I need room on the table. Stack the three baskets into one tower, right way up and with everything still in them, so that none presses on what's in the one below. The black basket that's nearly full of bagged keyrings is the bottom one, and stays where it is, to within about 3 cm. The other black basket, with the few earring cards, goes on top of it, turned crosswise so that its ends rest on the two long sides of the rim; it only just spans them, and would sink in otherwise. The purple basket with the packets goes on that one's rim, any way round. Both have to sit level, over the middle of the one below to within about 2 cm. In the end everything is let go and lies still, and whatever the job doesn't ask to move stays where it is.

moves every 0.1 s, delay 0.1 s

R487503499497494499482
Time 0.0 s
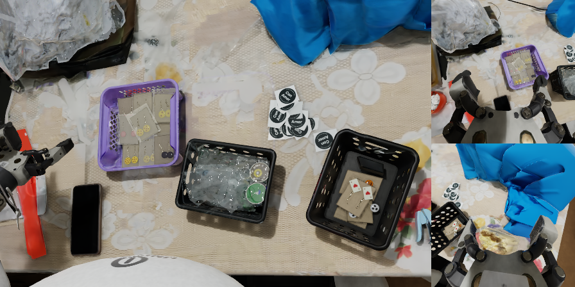C568 R561675303471560574593501536121e546660191 L365673304519558579598498478120e374659183

R474505498493488498482
R467507498492485497471
R466507498492486497480e532476498
R466508497491485497470e535472500
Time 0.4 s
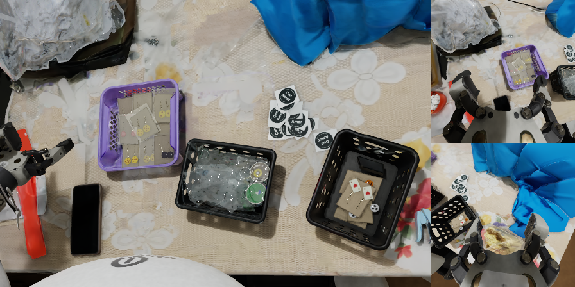C568 R552677302462567564587502549092e552656192 L365673304519558579598498478120e374659183

R466510495490484497479
R467510496491485497470
R467509497492485497480
R468510497492485497475e529473520
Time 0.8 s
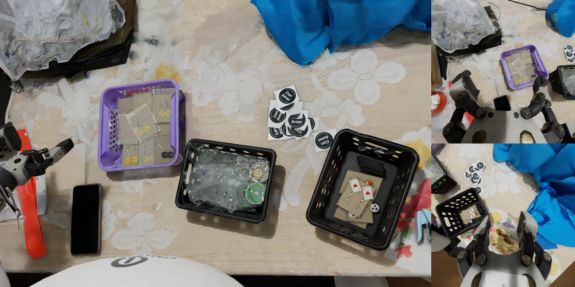C568 R538680300453576546574506567055e563647195 L365673304519558579598498478120e374659183

R469511497491486497484e530469525
R470514495490485497491
R470515496491485497500
R484509498495491498500
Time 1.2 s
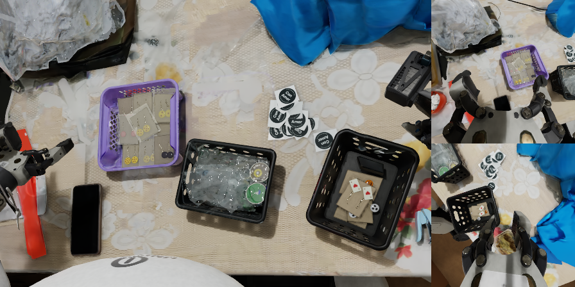C568 R525685298449582526559512580035e572638205 L365673304519558579598498478120e374659183

R487508499496493498500
R486512498495492498500e506492521
R485512497496491499500e504493521
R492506499498494499500
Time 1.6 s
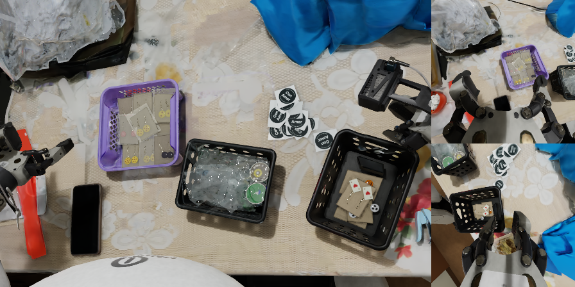C568 R519689297449585513550517585035e575635214 L365673304519558579598498478120e374659183

R494506499498496499500
R496508499498497499500
R495509499498497500500e501498508
R497507499498497500500e502495508
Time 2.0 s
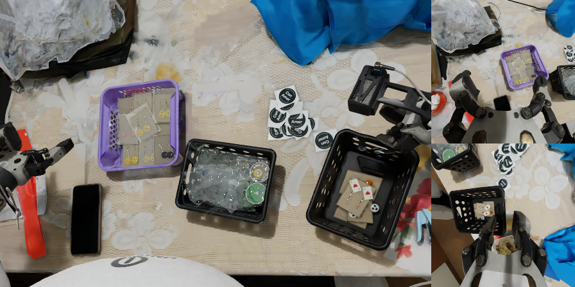C568 R516692296449586508545519587035e574635218 L365673304519558579598498478120e374659183

R499506499
R498505499499498499500
R498506499
R498506500499498500500
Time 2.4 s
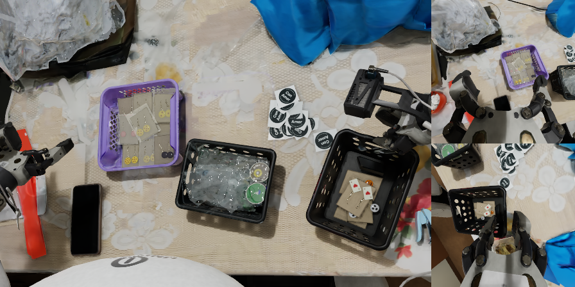C568 R515695296449586505542520588035e574635220 L365673304519558579598498478120e374659183

R498505499e502495506
R499502500e504493504
R502500500
hold
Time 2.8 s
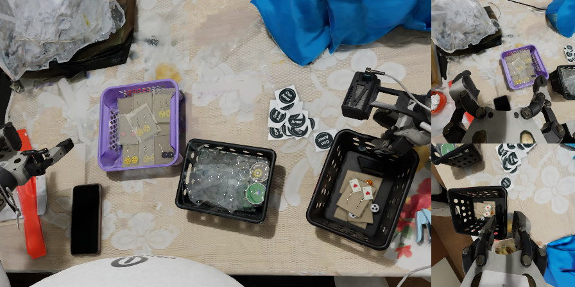C568 R514696295449586503541521589035e575635221 L365673304519558579598498478120e374659183

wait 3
R499513498
R497526496
R495531492
R495528493
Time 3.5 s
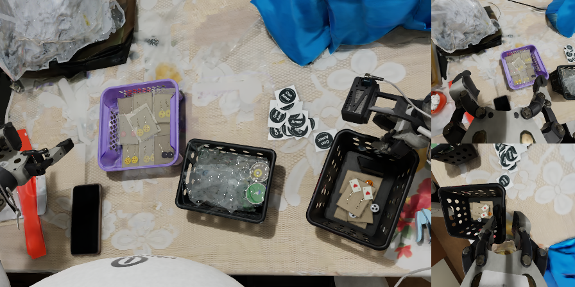C568 R514702295450586504541520589035e573637221 L365673304519558579598498478120e374659183

R497521494499500500489
R498516495499500500489
R499508497500499500469e501498501
R499504498500499500475e502496502
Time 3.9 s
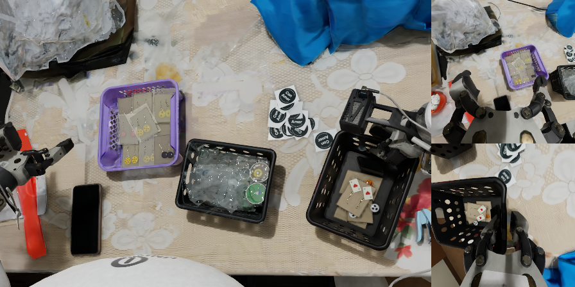C568 R513710293450586503541521589019e571641220 L365673304519558579598498478120e374659183

R501501500500500500488
hold
hold
hold
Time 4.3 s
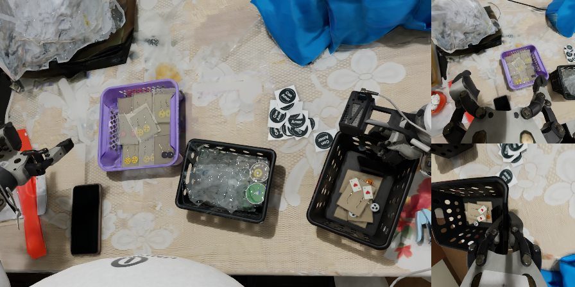C568 R513710293449586503540521589003e572639220 L365673304519558579598498478120e374659183

R501490500
R501480500
R499469501
R499464501
R500477502
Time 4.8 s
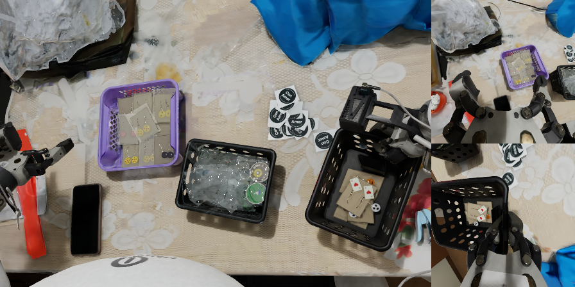C568 R513702292449586503541522589003e574635220 L365673304519558579598498478120e374659183

R500492502
hold
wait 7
R496488500500499500498
R492476501500498500498
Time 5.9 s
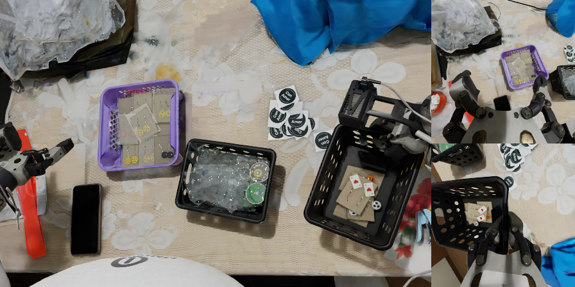C568 R513698293449586503541521589003e576633221 L365673304519558579598498478120e374659183

R484473504500497500498
R478477505500497499498
R471482505501497500498
R468486505501497501498e493507518
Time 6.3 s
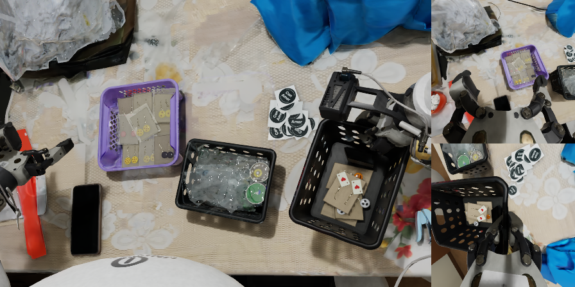C568 R506688294450587501538521590003e575633225 L365673304519558579598498478120e374659183

R466490505501496501498e492507521
R467492505501496500498
R467494505501497500498
R466496505500497500498
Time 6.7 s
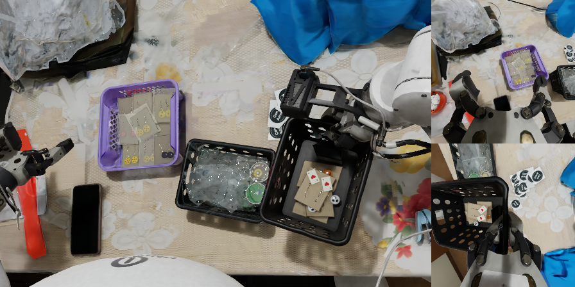C568 R493685295449586499534521592003e570637233 L365673304519558579598498478120e374659183

R466498505500497500498e488504526
R466498506501497500498e489499526
R468500506501497499498
R466500506500497500498
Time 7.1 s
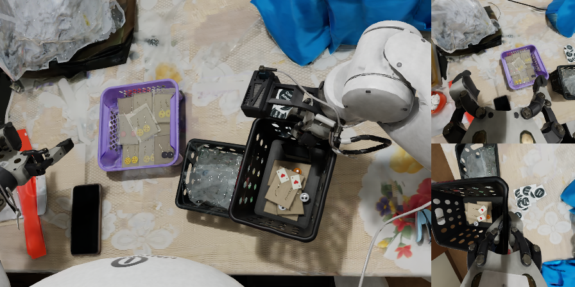C568 R479684296450586497531521593003e564641242 L365673304519558579598498478120e374659183

R466501505500497500498
R466501506500497500498e485498525
R466502505500497501498e486493526
R469502506501497500498
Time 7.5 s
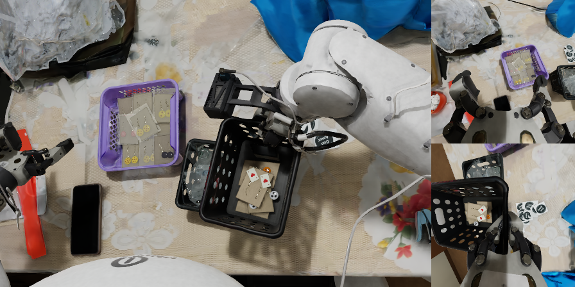C568 R465684298449586495527522594003e556644251 L365673304519558579598498478120e374659183

R481502504
R483502503
R483504504500499499498e492492516
R481503502e493489517
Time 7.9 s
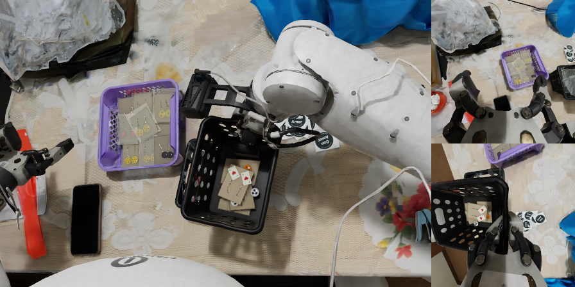C568 R456685299449586494525521595003e551644257 L365673304519558579598498478120e374659183

R489502503
R491504502
R492506502
R493506502500499500498e498493507
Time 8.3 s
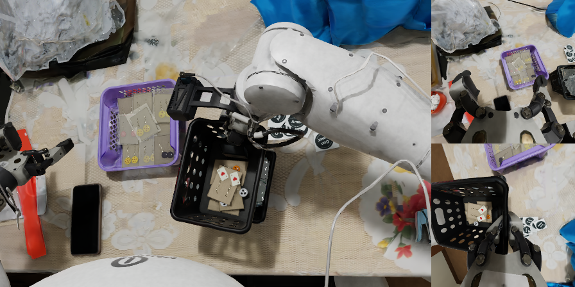C568 R451686299450586493523521595003e548641261 L365673304519558579598498478120e374659183

R494505501e500491508
R496504502
R496504502
R495503502
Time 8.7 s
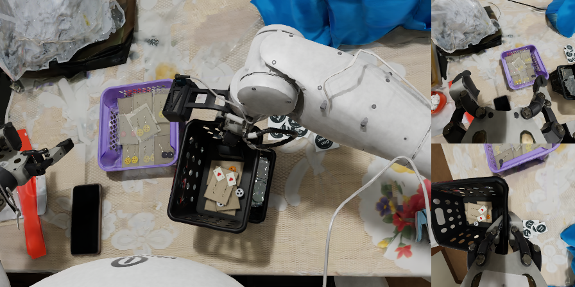C568 R448688299450586493522521595003e547640263 L365673304519558579598498478120e374659183

R495503502
R497502501e501494504
R499502501e503493503
R502501502
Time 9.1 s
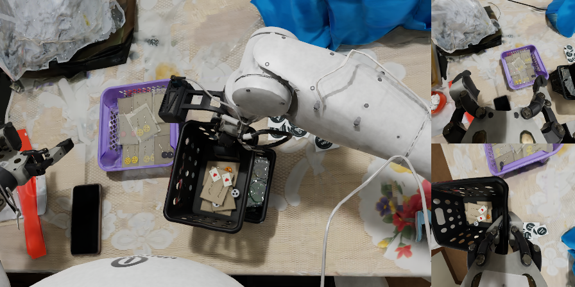C568 R446688299450586493522521595003e546639264 L365673304519558579598498478120e374659183

R501501501
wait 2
R501503502
R501506503
R501504502
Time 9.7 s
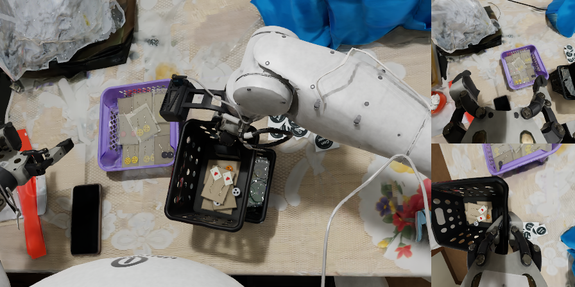C568 R447689300450586493523521595003e546638265 L365673304519558579598498478120e374659183

hold
R499501499500500500522
R499501499500500500522
R499501499500500500516
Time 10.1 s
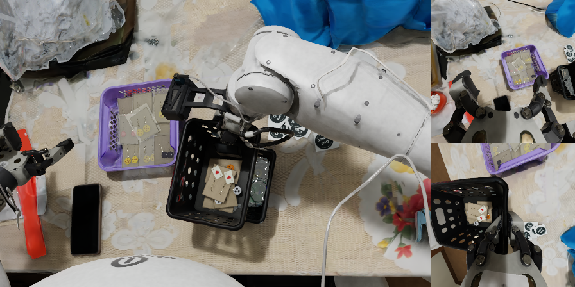C568 R447690301450586493523521595014e546638265 L365673304519558579598498478120e374659183

hold
hold
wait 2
R501493502500500500510
R501486503500500500510
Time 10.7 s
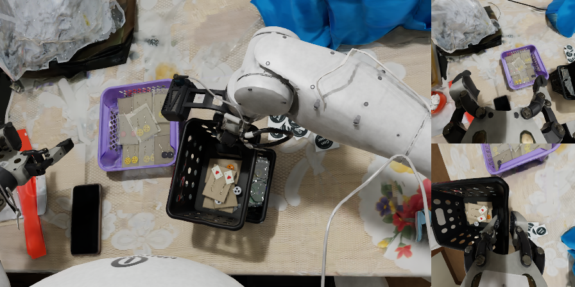C568 R447690300450586493523521595026e546638265 L365673304519558579598498478120e374659183

R501476506501500500514
R502469508501500500509
R502466509500500501506e503480510
R502466509e503478511
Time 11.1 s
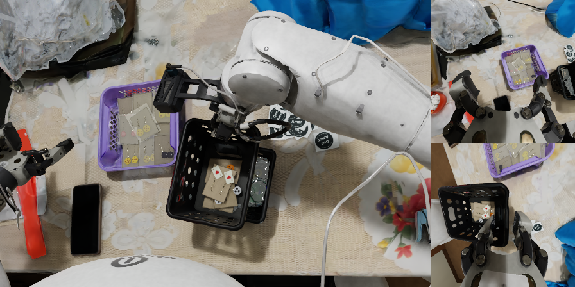C568 R447680302450586492523522595041e546635267 L365673304519558579598498478120e374659183

R503481507
R502494503
hold
hold
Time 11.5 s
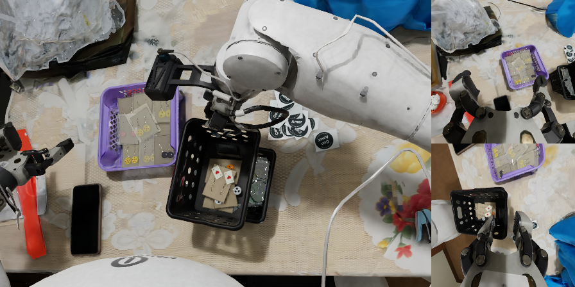C568 R447674304449586493523521595042e548631269 L365673304519558579598498478120e373659183

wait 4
R513499500502503500500 L507505496499507503487
R526499499503505501500 L514509492499514506487
R532499500503507501500 L516513490498517507479
R532499499503507501500 L516515490497517506486
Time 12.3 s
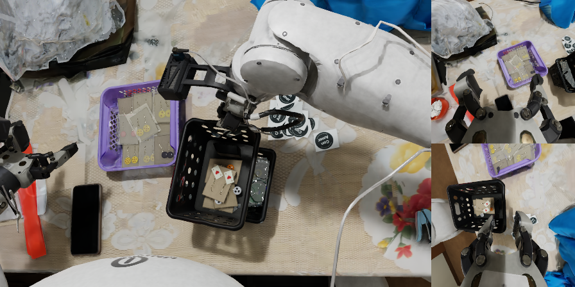C568 R454674304449586497527519594042e553630265 L369674303526560576594503465106e370658182

R532498499504507502500 L515514490497517506479
R533499499504507501500 L515514490498517507485e470485499
R534499499503507501500 L515515490498517507478e466482499
R533498499503507502500 L515517488497518508485
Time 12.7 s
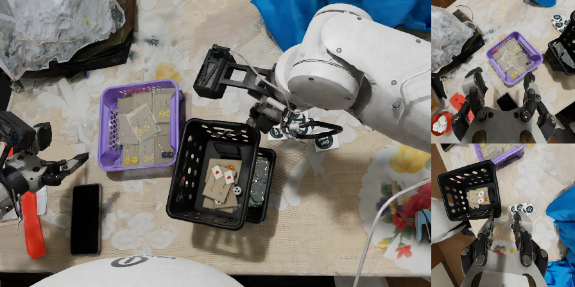C568 R467673303447585506536516592042e565627254 L375679299538564567582510443080e361654182

R533498499504507501500 L515516489497517507479
R533499499504507501500 L515515491497517507486e468482510
R533499499503507501500 L515514492498517507479e463478513
R534499499503507501500 L514517490498518508485
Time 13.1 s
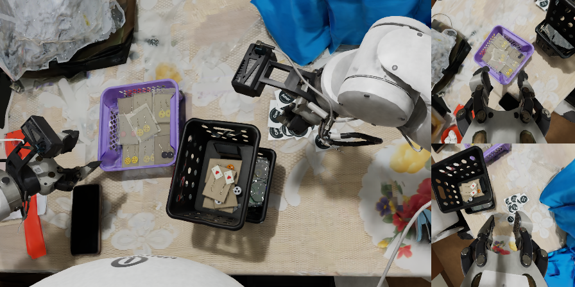C568 R480672303447583516545512588042e574622243 L382684296546570554564516425055e349648185

R520499499502504501500 L514518490497518507491
R507500499 L513516493498517507500e473483522
L513516494498517507500e471479525
L512518492497517507500
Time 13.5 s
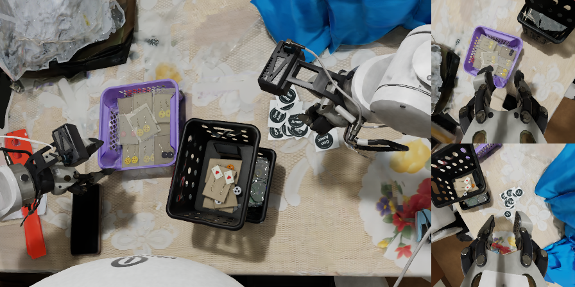C568 R487673303447583520550511586042e578618236 L388691293551577539541519411043e339642192

L510517494498516507500
L508515497499514506500e484487525
L506511498499511504500e483482524
L501511499499508504500
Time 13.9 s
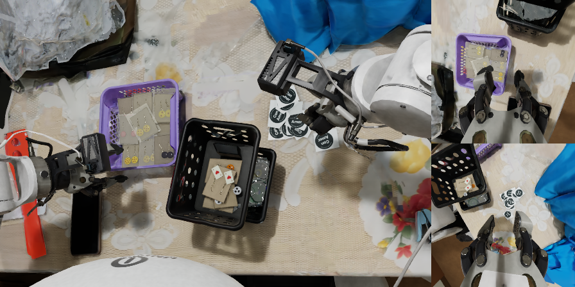C568 R487672303447582520549511586042e578618236 L392697290551582526519519404043e333638201

L501510500499505503500
L501508501499504502500e491488514
L502506501500503501500e489484515
L498507500500504502500
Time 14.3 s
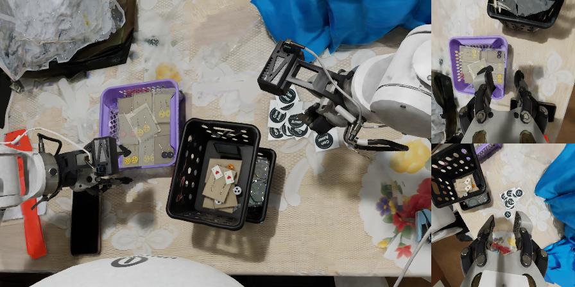C568 R487672303447582520549511586042e578618236 L394700290550584521511519402043e329634207

L500507499499504502500
L500507501499503502500e494490513
L501504501e492485513
L496502501
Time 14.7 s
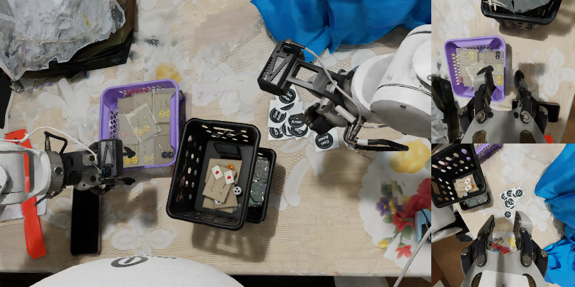C568 R487672303447582520549511586042e578618236 L394702290550585518505518402043e327631211

L498501500
hold
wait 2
L499514503
L499526506
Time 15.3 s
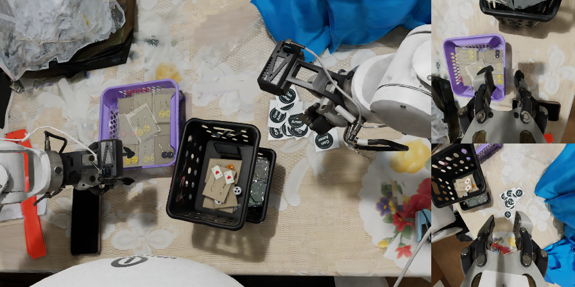C568 R487672303447582520549511586042e578618236 L393704290549585518505518402043e326630213

L502529504e505509509
L502526504e502503512
L499521503500500500490
L499516503500500500490
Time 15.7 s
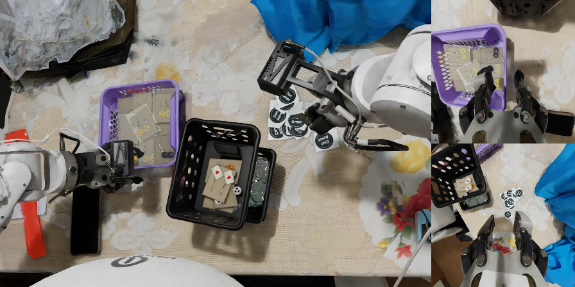C568 R487672303447582520549511586042e578618236 L393714292549585518505518402041e328633216

L501508502500500500462e500499507
L502502501500500500467e498496506
L500499500500500500481
L500499500
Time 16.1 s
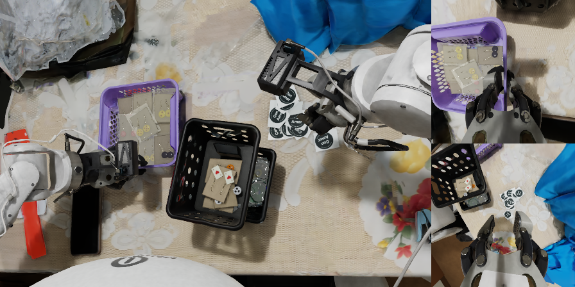C568 R487672303447582520549511586042e578618236 L393717293549585518505518402003e328633217

hold
hold
L501490501
L501480501
L501471501
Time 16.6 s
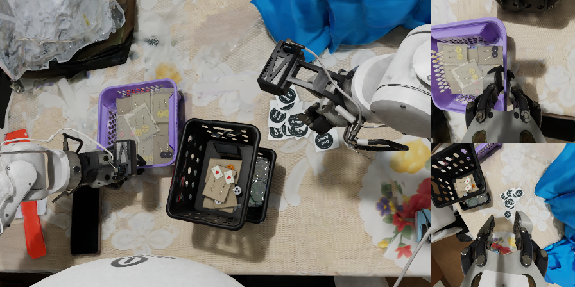C568 R487672303447582520549511586042e578618236 L393715293549585518506517402003e327631217

L501468500e487473507
L501468500e487470508
L501468501
L502468500
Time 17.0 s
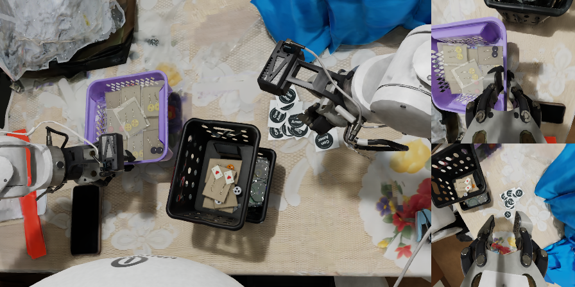C568 R487672303447582520549511586042e578618236 L393703293549585518506517402003e323622219

L502467501
L501467502
L502466502
L501479501e496483503
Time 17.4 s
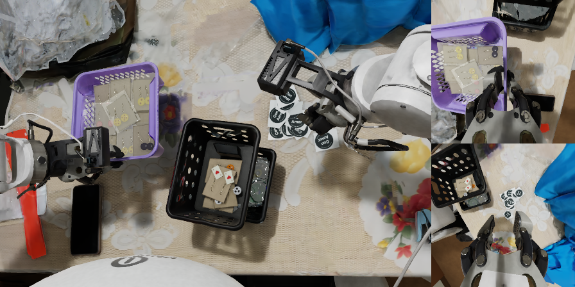C568 R487672303447582520549511586042e578618236 L393691292549585518506517402003e321615219

L501492501e498491503
hold
L502498500
L502498500
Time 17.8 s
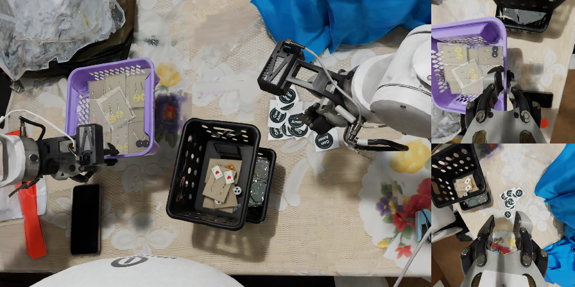C568 R487672303447582520549511586042e578618236 L393688293549585518506518402003e320611220

L502499500
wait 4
L499486498500505500498
L498472496500510500498
L503467494501512500498
L509469490501513501498
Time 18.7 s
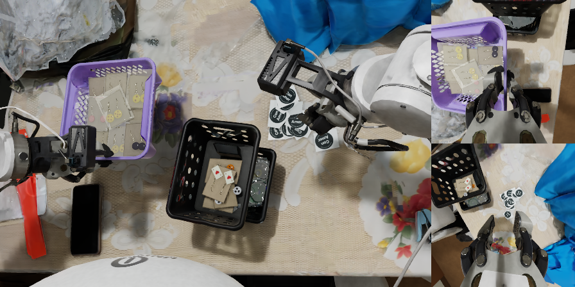C568 R487672303447582520549511586042e578618236 L394681291551585513496517402003e319608220

L517475484501515500498
L522480483501515500498
L523488479500515501498
L526490478501517501498
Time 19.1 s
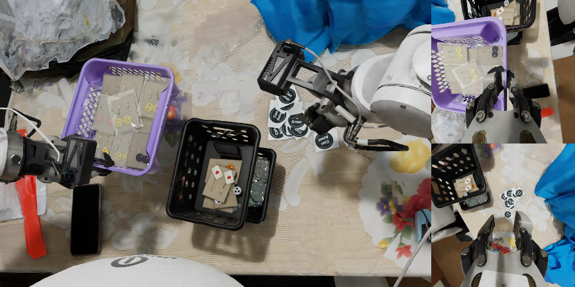C568 R487672303447582520549511586042e578618236 L401673285553585503477517404003e319603224

L529493476501519500498
L531495475501520500498e508486530
L531498476501519501498
L528500480500516501498
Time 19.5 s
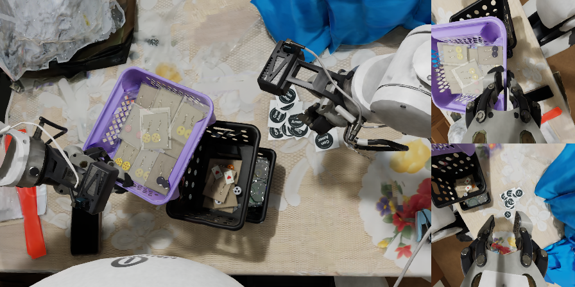C568 R487672303447582520549511586042e578618236 L413671276552585491455518413003e321598234

L517501488500510500498
L514502490500508500498
L516503489500509500498
L517503487499510500498
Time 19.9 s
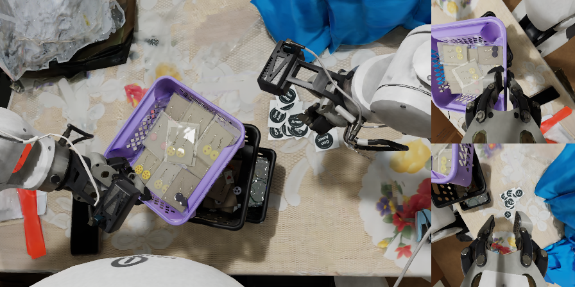C568 R487672303447582520549511586042e578618236 L421671271549585483442518421003e324597243

L511502492499506500498e509492516
L508504496500503500498
L506506498
L506506497
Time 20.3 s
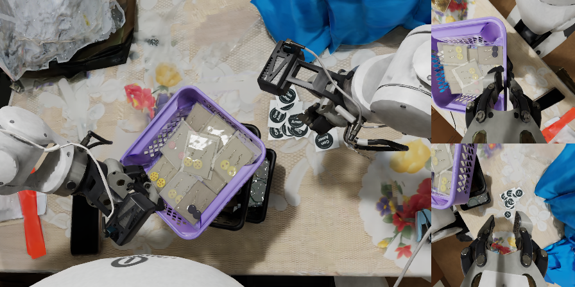C568 R487672303447582520549511586042e578618236 L426672268548585479435518426003e327596249

L505505496e505492508
L505504495499501500498e506490508
L503503497
L504503497
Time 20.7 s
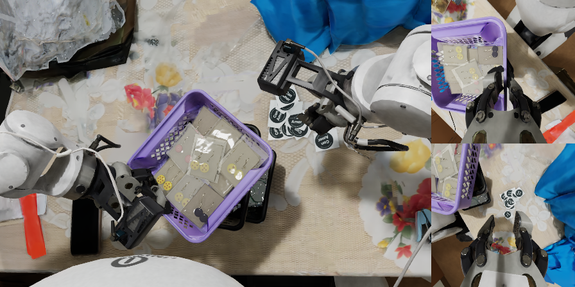C568 R487672303447582520549511586042e578618236 L428674266548585479435518426003e329594252

L504504497500501500498
L503503497e505491506
L501501498e504490504
hold
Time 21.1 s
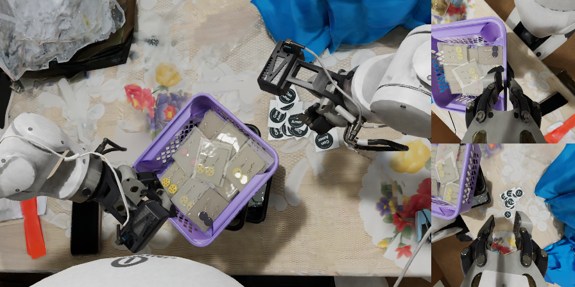C568 R487672303447582520549511586042e578618236 L429675265548585478434518427003e331593254

hold
hold
hold
L501503501
L501506501
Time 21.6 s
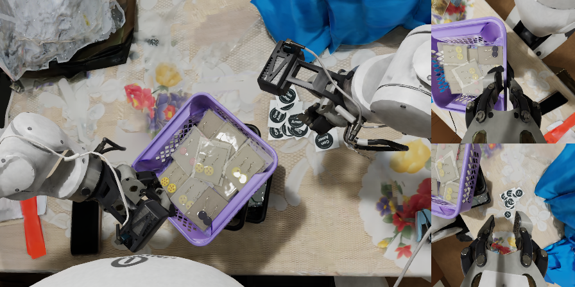C568 R487672303447582520549511586042e578618236 L429675265548585478434518427003e331591255

L500505501
L499503501
L499502502500499500522
L499501502500499500522e501496501
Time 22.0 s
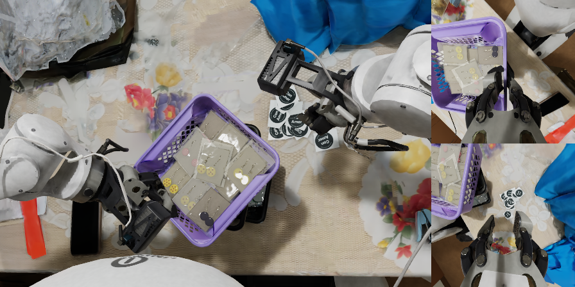C568 R487672303447582520549511586042e578618236 L430676265548585478434518427006e331592255

L499501501500500500516e501496501
L498501502
L499501501
hold
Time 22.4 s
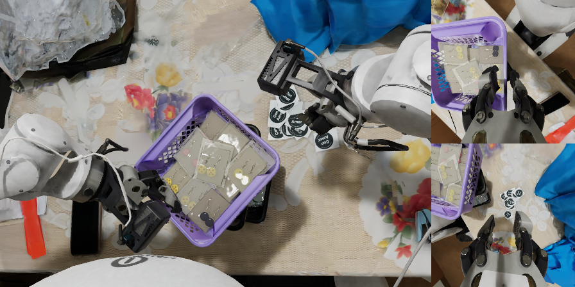C568 R487672303447582520549511586042e578618236 L429676265548585478434518427024e331591255

hold
L499494500500500500510
L498486499500500500510
L497475497500500500514
L497466495501500500509
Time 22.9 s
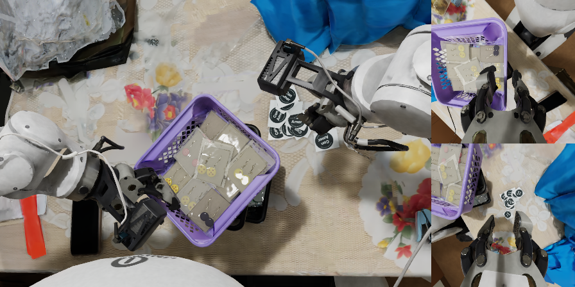C568 R487672303447582520549511586042e578618236 L429673265548585477435517426035e331589254

L494464498502501500506e493479484
L491464501e493479482
L487466505501500500521
L485468508501500500520
